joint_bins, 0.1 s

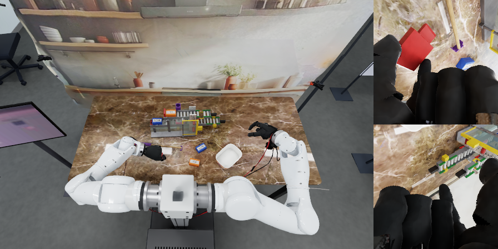R joints -121 -29 125 -103 14 -1 42, 400 -384 271, 13 93 -33, -84 28 47, 51, tips -8 -107 213, 5 -178 200, -24 -127 100, -12 -128 91, 9 -120 81. L joints 77 -36 -50 -95 125 -35 51, 341 155 57, 17 -12 -98, 8 -99 13, 39, tips -31 118 205, -18 163 198, -28 125 101, -16 123 93, 2 118 86. Camera -164 -33 1264, 53 1 -85, 3 -100 0

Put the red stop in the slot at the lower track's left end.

128 128 128 128 128 128 128 133 128 128 128 128 128 128 128 128 128 128 128 128 128 128 128 132 128 122 130 115 125 125 76 128 128 128 128 128 128 128 128 128 128 128 128 128 128 128
